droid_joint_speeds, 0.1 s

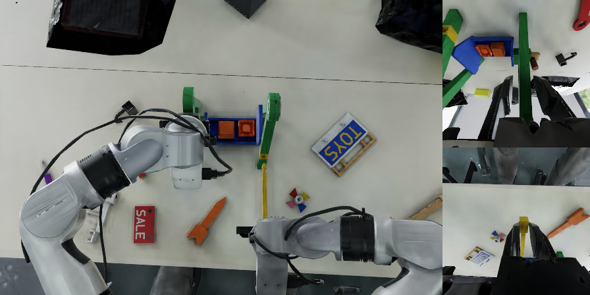R joints -93 -53 93 -37 -10 -1 72, 170 -60 57, 0 0 -100, -9 100 0, 13. L joints -100 53 -83 5 25 -28 -69, 349 93 126, 45 4 -89, -8 100 0, 32. Camera 145 19 834, 24 2 -97, 10 -100 0

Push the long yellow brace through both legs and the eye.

[0.00, 0.00, 0.00, 0.00, 0.00, 0.00, 0.00, 1.00, -0.02, -0.06, 0.00, 0.06, -0.06, 0.00, -0.08, 0.64]
